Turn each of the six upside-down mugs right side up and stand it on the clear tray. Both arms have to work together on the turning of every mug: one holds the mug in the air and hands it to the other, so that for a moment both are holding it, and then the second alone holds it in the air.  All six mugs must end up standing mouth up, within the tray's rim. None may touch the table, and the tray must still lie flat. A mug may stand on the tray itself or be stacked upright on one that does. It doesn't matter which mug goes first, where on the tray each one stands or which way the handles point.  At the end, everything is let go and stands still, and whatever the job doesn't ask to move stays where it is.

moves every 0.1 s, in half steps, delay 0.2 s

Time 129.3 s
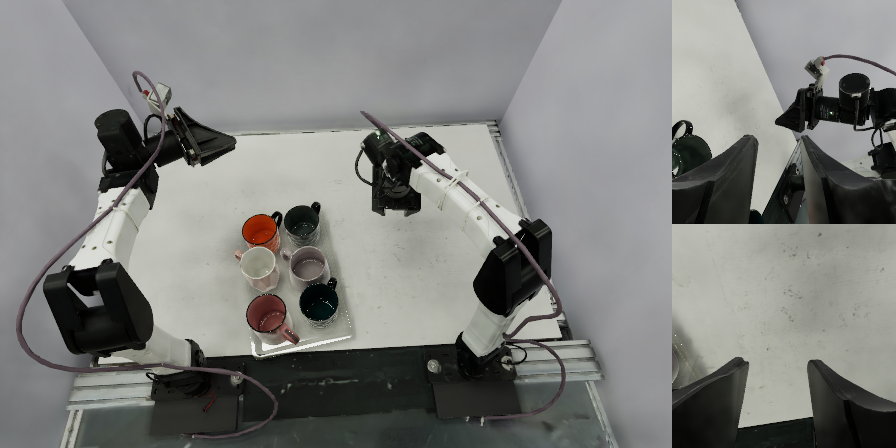C559 R528686370511592536599491493042 L440644388581508558533412466031

R523522477484498495500
R519524477484498495500
R517524477484498495500
R517524477486498495500
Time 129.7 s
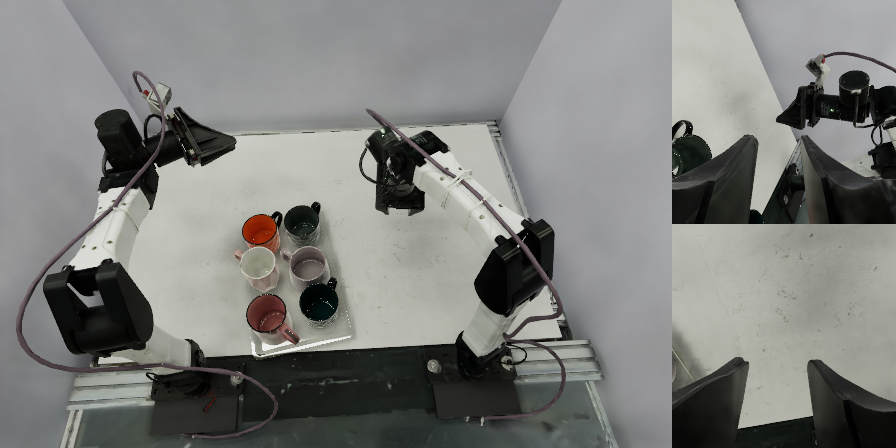C559 R529686370512593536599491492042 L440644388581508558533412466031

R517524477486498495500
R517524479486498495500
R515522479486496495500
R515522479486498495500
R515522479486498495500
R517522479486498495500
R517522479486498495500
R517522479486498495500
R517522479486498495500
R517522479486498495500
R515520481486498497500
R509514486490496497500
R502508492494496500500
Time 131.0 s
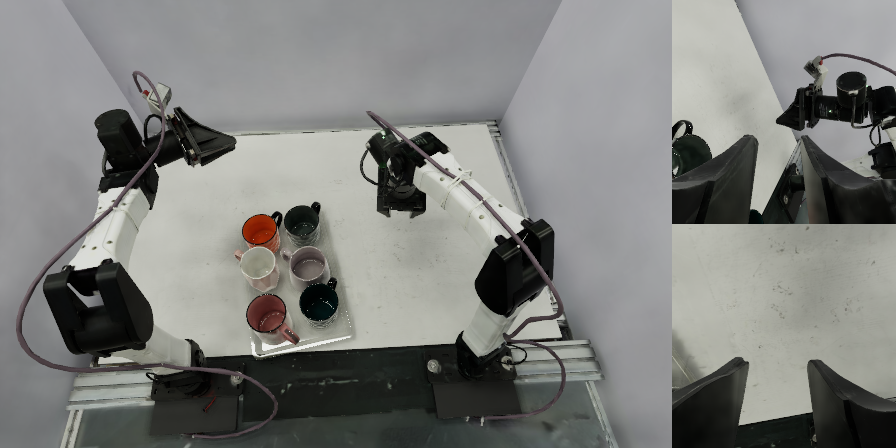C559 R531687368513594532599489492042 L440644388581508558533412466031

R500506496
R498506496
R498506496
R498506496
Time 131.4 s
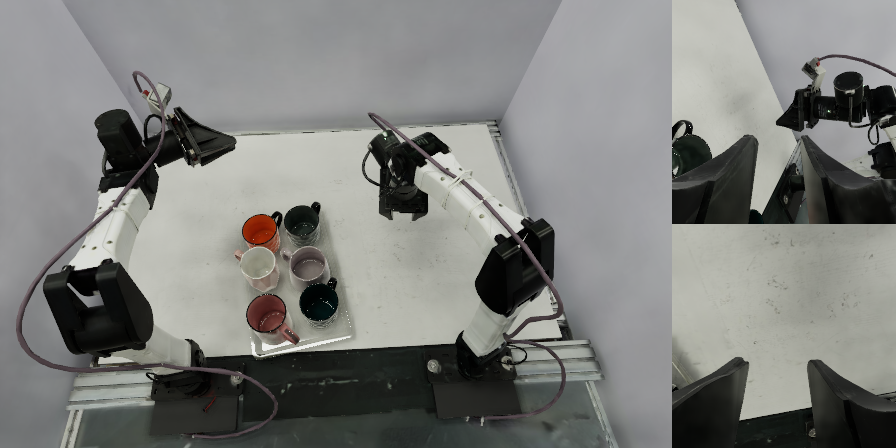C559 R531688368513594531599488492042 L440644388581508558533412466031

R500506496
R500504498
R498504498
hold
hold
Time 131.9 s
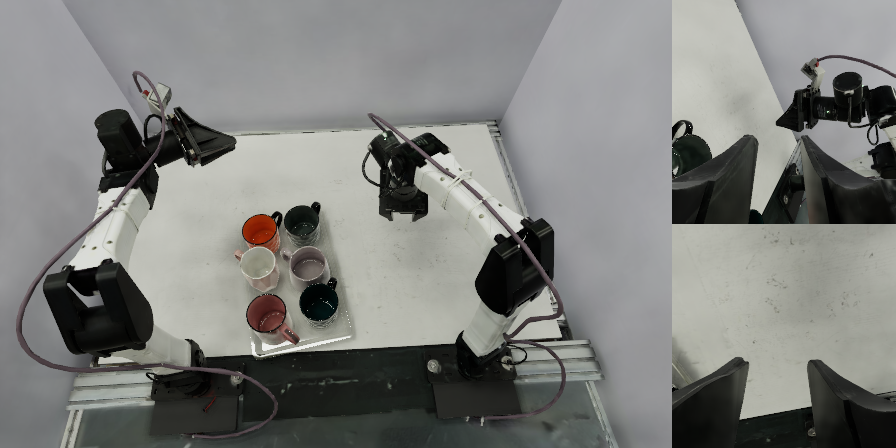C559 R531688368513594531599488493042 L440644388581508558533412466031

hold
hold
hold
hold
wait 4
